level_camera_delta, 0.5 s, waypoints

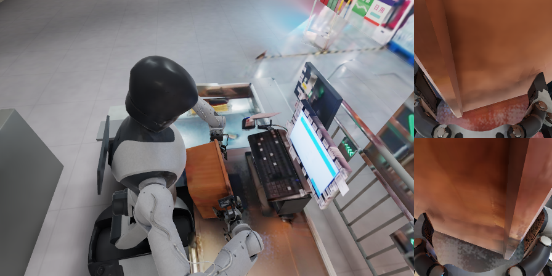R 90 996 469, -31 35 89, 93 -7 35, 121. L 46 1001 720, -7 29 -96, -99 8 10, 121. Camera 1138, 0 75 66, 100 0 0

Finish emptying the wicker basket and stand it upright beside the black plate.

R499498496 L498500503
